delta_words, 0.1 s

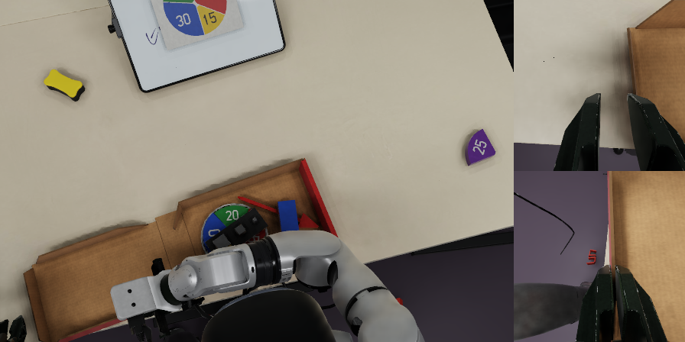R -197 889 47, -69 67 -28, -35 3 94, 2. L -385 874 29, -16 74 65, 96 -5 29, 20. Camera 929, 0 95 31, 100 0 0

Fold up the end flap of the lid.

R right 3 up 8 away 2 tipnear 2 tipleft 3 close 2 L up 7 near 19 tipaway 11 cw 5 tipleft 4 close 9
